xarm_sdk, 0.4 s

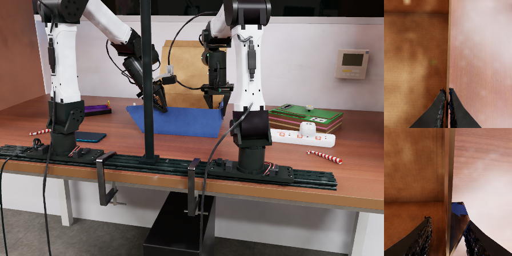R 294 -129 83, -3 -5 -100, 4 -100 5, 33. L 270 48 90, 1 -58 -82, -100 -2 0, 3. Camera -749 -257 367, 93 19 -31, 20 -98 1
right.set_servo_cartesian([293.6, -128.6, 83.1, 176.9, 1.9, 2.0])
right.set_gripper_position(320)
left.set_servo_cartesian([269.6, 48.1, 89.5, 179.9, -35.2, -89.0])
left.set_gripper_position(25)

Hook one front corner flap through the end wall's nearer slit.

right.set_servo_cartesian([295.7, -127.9, 93.6, 178.8, 0.5, 1.6])
right.set_gripper_position(266)
left.set_servo_cartesian([267.7, 48.6, 86.6, 178.7, -34.6, -88.5])
left.set_gripper_position(0)
